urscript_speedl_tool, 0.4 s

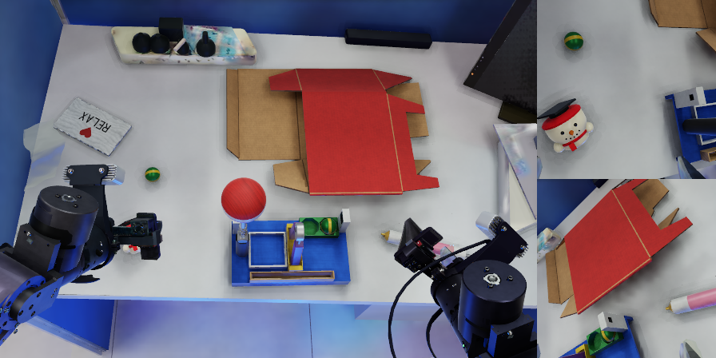R 262 677 230, -9 54 84, 75 58 -30, 81. L -162 705 255, 32 75 57, 94 -32 -10, 84. Camera 868, 5 90 43, 100 -5 0

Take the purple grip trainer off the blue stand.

speedl(in_tool([-0.028, -0.016, 0.014, -0.31, -0.42, 0.48]), a=5) # right
rq_move(21) # right
speedl(in_tool([0.003, -0.039, 0.057, 0.33, -0.49, -0.36]), a=5) # left
rq_move(14) # left
